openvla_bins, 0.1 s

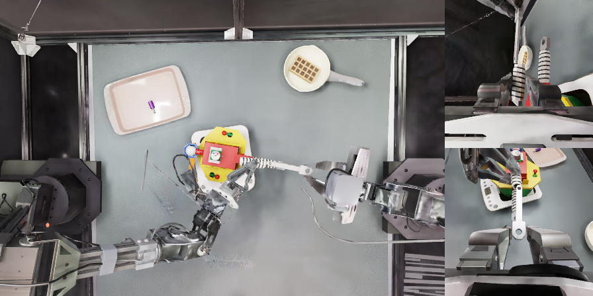R 191 52 613, -66 -19 72, 18 -98 -9, 19. L 64 37 635, 58 -78 23, 5 32 95, 19. Camera 773, -6 3 -100

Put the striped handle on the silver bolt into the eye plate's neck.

128 128 128 128 127 128 0 127 128 128 128 130 130 0
